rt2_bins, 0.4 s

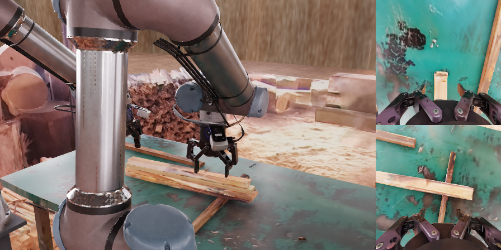R 462 -142 105, 0 0 -100, 23 -97 0, 88. L 503 222 85, 1 -20 -98, 100 6 0, 88. Camera -405 -634 570, 79 53 -30, 55 -83 0

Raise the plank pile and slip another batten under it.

0 203 190 135 128 128 200 1 128 128 128 128 128 128 0
